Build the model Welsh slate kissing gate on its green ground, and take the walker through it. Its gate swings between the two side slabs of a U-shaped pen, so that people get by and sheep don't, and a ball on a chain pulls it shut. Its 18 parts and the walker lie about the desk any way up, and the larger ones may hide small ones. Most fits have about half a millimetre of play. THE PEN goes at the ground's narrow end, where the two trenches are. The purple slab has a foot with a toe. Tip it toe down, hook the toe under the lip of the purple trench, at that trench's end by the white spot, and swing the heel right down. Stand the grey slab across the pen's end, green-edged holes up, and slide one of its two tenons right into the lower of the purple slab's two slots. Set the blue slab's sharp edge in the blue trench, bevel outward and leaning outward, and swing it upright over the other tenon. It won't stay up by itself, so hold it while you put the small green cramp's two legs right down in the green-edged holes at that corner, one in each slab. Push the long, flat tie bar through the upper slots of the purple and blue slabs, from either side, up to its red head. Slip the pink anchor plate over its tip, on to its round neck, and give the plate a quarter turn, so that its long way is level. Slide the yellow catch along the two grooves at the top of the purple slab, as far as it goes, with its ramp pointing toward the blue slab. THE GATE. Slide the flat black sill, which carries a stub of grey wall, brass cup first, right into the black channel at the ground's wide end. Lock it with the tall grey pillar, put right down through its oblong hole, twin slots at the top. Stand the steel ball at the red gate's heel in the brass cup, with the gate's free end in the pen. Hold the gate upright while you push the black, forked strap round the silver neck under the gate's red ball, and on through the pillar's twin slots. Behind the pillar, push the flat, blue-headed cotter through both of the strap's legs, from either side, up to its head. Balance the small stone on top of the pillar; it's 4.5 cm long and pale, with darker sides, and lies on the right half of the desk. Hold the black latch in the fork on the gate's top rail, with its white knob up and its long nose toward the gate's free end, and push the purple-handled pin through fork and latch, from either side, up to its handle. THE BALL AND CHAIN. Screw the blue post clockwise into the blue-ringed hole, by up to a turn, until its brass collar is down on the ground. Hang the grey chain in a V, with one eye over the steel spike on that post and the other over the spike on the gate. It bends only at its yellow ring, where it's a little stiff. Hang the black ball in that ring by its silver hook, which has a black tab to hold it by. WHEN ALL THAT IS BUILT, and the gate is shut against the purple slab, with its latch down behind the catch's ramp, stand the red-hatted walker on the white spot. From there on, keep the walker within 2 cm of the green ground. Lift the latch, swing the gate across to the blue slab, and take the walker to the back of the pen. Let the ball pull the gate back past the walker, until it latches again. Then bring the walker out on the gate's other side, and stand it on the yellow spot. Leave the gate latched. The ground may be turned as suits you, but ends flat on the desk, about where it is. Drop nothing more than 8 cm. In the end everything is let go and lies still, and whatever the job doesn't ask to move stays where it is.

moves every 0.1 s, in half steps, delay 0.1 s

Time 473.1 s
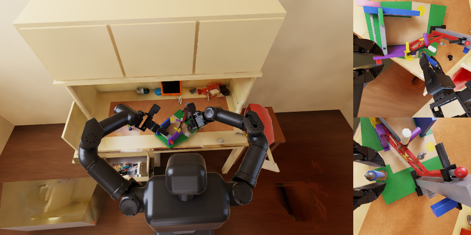C556 R522792427485594531590501543036e592705365 L479771403565576500554454430016e398686343

R501498502500484500500
hold
hold
hold
hold
R500500500502500499465
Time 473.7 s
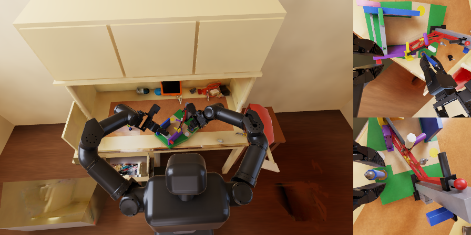C556 R522792427482594529585501552036e591704365 L479771403565576500554454430016e398686343

R500500500502500499465
R500500500500500500474
R500500500500500500485
R500500500500500500485
R500500500500500500485
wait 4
R500500500500516500490
R500500500499534503490
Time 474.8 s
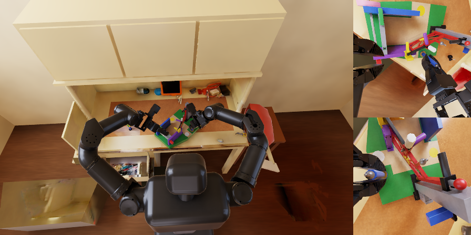C556 R522792427483594529586500550016e591705365 L479771403565576500554454430016e398686343

R500502500499544503490
R500502500501548502490
R500502500500546500490
R500502500498542501490
R500502500500542500490
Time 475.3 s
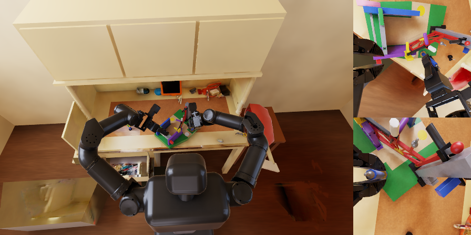C556 R522792427495594534599501514017e592708365 L479771403565576500554454430016e398686343

R499502498500544500490
R499502498500540500490
R499502498500536500490
R499502498500520500490
hold
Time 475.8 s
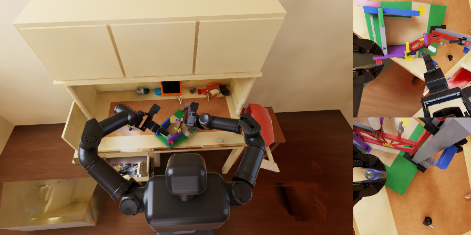C556 R522792427507594534598501479016e590711366 L479771403565576500554454430016e398686343

hold
hold
R499502498501516502490
R499502498501532502490
R499502498500542500490
R499502498498548501490
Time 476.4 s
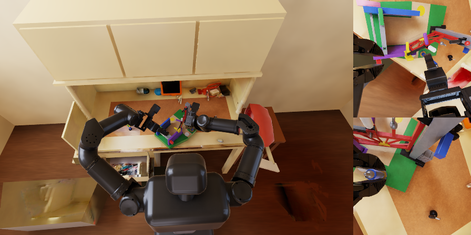C556 R522792427512594533593501463017e587713367 L479771403565576500554454430016e398686343

R499502498498548501490
R499502498500548500490
R499502498500540500490
R497502499500532500490
R497502499500518500490e478494505
